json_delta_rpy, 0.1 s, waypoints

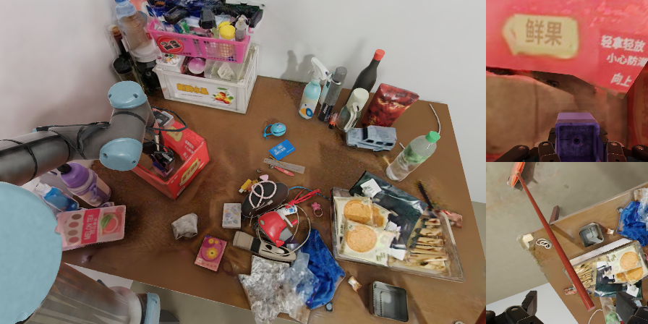R 372 -372 434, 47 -1 -88, 3 100 1, 88. L 431 467 76, 0 0 -100, 1 -100 0, 45. Camera 231 5 809, 42 30 -86, 58 -81 0

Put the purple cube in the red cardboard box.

{"left": {"position": {"x": 0.5, "y": -0.5, "z": -9.4}, "rotation": {"roll": -0.1, "pitch": 0.1, "yaw": -0.3}, "grip": 0.06}}
